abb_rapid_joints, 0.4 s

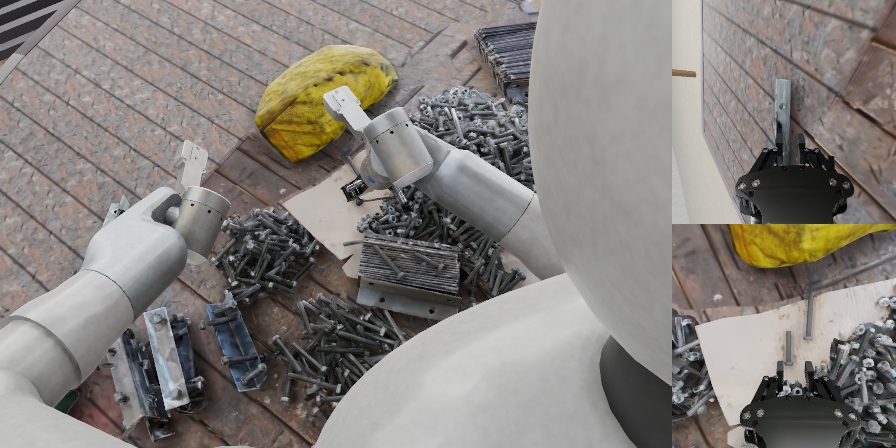R joints 32 2 -38 -79 79 64 -73, 517 -51 54, 45 -2 -89, 16 -98 10, 26. L joints -61 39 90 -79 -77 53 52, 566 331 50, 59 44 -67, -29 -66 -69, 17. Camera -12 181 811, 52 -18 -83, -33 -94 0
T_ROB_R: MoveAbsJ [32.0,2.4,-38.4,-78.9,79.1,63.8,-73.1], vmax, fine, tool0;
T_ROB_R: g_MoveTo 25.9;
T_ROB_L: MoveAbsJ [-60.7,39.5,90.2,-79.4,-76.9,53.2,51.7], vmax, fine, tool0;
T_ROB_L: g_MoveTo 16.8;

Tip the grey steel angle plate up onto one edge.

T_ROB_R: MoveAbsJ [35.7,5.6,-44.2,-78.2,86.1,59.5,-74.7], vmax, fine, tool0;
T_ROB_R: g_MoveTo 24.8;
T_ROB_L: MoveAbsJ [-69.7,45.8,92.3,-78.9,-77.7,54.0,29.6], vmax, fine, tool0;
T_ROB_L: g_MoveTo 17.5;
